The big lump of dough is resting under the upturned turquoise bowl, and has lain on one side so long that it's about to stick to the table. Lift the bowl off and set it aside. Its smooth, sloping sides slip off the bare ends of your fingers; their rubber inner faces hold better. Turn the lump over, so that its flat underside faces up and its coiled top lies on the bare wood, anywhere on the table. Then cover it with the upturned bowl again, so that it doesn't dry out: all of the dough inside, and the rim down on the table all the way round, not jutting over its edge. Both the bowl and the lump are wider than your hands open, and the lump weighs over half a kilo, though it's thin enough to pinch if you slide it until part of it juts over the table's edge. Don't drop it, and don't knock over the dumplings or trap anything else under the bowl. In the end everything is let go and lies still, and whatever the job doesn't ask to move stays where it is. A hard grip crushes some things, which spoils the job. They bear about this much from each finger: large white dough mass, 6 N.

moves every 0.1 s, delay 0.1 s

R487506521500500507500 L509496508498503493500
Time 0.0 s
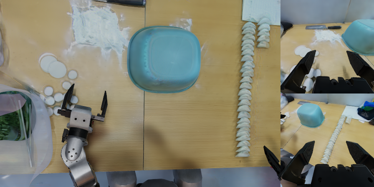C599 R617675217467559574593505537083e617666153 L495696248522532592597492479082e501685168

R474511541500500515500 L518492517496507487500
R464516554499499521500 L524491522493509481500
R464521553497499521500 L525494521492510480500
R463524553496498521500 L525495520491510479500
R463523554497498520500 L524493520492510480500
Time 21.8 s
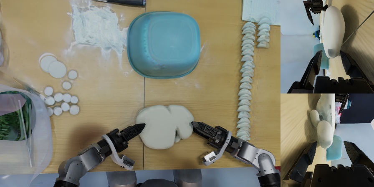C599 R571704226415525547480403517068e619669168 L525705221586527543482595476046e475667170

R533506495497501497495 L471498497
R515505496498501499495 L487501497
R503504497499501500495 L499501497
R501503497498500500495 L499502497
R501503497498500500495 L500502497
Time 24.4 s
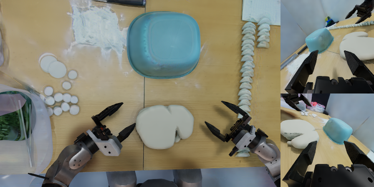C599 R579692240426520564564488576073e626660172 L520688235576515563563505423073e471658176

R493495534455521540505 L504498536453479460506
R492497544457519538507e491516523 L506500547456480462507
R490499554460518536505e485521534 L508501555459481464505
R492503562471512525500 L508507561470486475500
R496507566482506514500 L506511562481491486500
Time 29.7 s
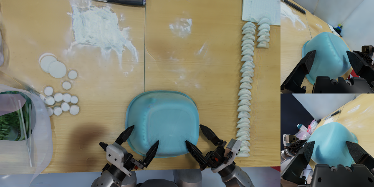C599 R565695220435521573568559543082e611665144 L530691217564518575565435461082e478662152

R509505494496498502500 L490506492496502499500
R506503496496501502500 L493504495497499499500
R500504495496501502500 L499504494497499499500
R499504494497501502500 L500505493496499499500
R499504494497501501500 L500505493496500499500
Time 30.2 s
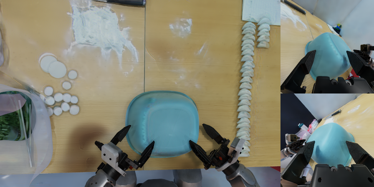C599 R567695220435522572568560543082e612664145 L528691217564518575565435460082e477660152

R499504494497501501500 L500505493496500499500
R498503495 L501503495497500499500
R498502497 L501502496
R499501498 L501501498
R499500499
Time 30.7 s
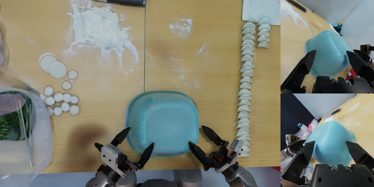C599 R567697218435523572567561541082e612664144 L528692215564520574564433462082e477660152

hold
hold
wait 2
R514491500 L487492499
R527482500 L473483499
R537472501500499501500 L463472501
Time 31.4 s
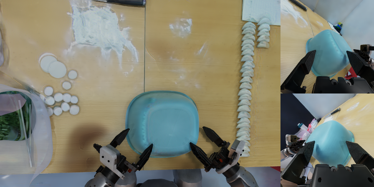C599 R571695217435525572568561540082e614661144 L524691214565523573564433464082e475655152

R540465504 L461463505503499498500
R528473505 L473471508504499498500
R514484506503501501500 L487481510506499499500
R504493504 L496491508505499500500
R502498502 L498497503
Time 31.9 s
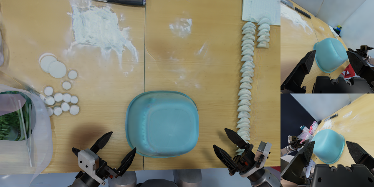C599 R580687218434523572567562541082e619651143 L515682215565520574564432463082e471642154

R502498502 L498498502
R503498502 L498499502
R502499502 L498500501
hold
hold
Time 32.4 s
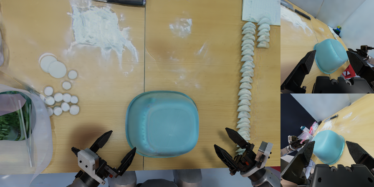C599 R581686218435523572567561542082e619651143 L514682215564520574564433462082e471642154

hold
hold
hold
hold
hold
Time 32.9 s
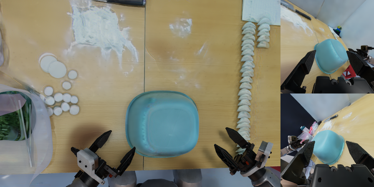C599 R581686218435523572567561541082e619651144 L514682215564520574564433462082e471642154

hold
hold
hold
hold
hold
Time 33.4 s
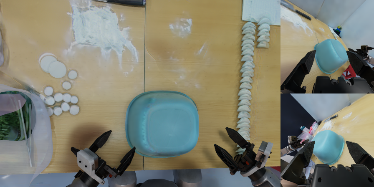C599 R581686219435523572567561541082e619651144 L514682215564520574564433462082e471642154

hold
hold
hold
hold
hold
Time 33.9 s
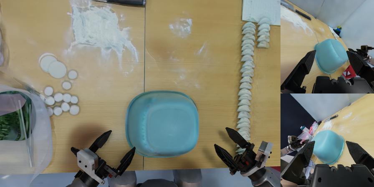C599 R581686219435523572567561541082e619651144 L514682215564520574564433462082e471642154

done
